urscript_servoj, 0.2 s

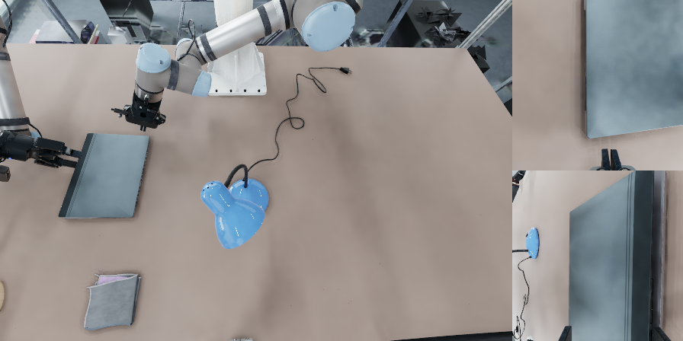R joints 60 -72 39 41 149 97, 451 -519 58, 0 76 -65, 0 -65 -76, 87. L joints -14 -172 -35 -137 -99 -84, 312 -346 44, 5 -45 -89, -3 -89 45, 6. Camera 803 6 704, -42 7 -91, 6 100 5
servoj([1.0397, -1.2579, 0.6812, 0.7152, 2.5927, 1.6894]) # right
rq_move(2) # right
servoj([-0.2367, -2.9959, -0.6053, -2.3892, -1.7286, -1.4651]) # left
rq_move(238) # left

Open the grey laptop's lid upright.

servoj([1.0326, -1.2624, 0.7020, 0.7007, 2.5851, 1.6867]) # right
rq_move(0) # right
servoj([-0.2326, -2.9939, -0.5980, -2.3983, -1.7247, -1.4666]) # left
rq_move(255) # left
